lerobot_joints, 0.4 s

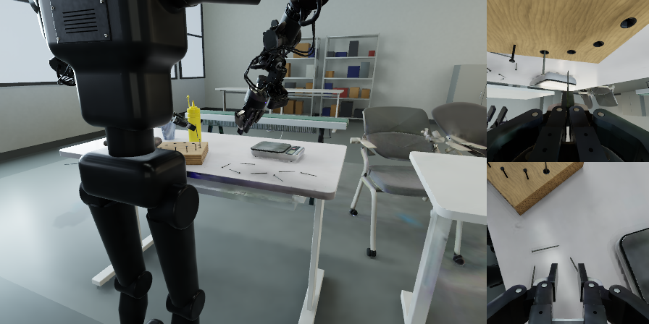R joints 73 -51 -24 98 62 -13 -12, 320 -194 138, 23 46 -86, 94 -33 7, 25. L joints -34 30 -16 -87 -53 4 1, 369 57 119, 48 -69 -54, 81 59 -2, 1. Camera -575 -596 339, 87 39 -31, 41 -91 0
{"right_j1.pos": 73.0, "right_j2.pos": -50.6, "right_j3.pos": -23.8, "right_j4.pos": 98.0, "right_j5.pos": 62.3, "right_j6.pos": -13.1, "right_j7.pos": -12.0, "right_grip.pos": 29, "left_j1.pos": -33.5, "left_j2.pos": 30.1, "left_j3.pos": -15.8, "left_j4.pos": -87.3, "left_j5.pos": -52.5, "left_j6.pos": 4.2, "left_j7.pos": 0.8, "left_grip.pos": 2}

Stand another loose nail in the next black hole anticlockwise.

{"right_j1.pos": 74.3, "right_j2.pos": -54.8, "right_j3.pos": -28.3, "right_j4.pos": 85.2, "right_j5.pos": 51.0, "right_j6.pos": -11.1, "right_j7.pos": -26.5, "right_grip.pos": 29, "left_j1.pos": -33.1, "left_j2.pos": 27.0, "left_j3.pos": -14.2, "left_j4.pos": -81.3, "left_j5.pos": -49.6, "left_j6.pos": 1.0, "left_j7.pos": 2.2, "left_grip.pos": 0}
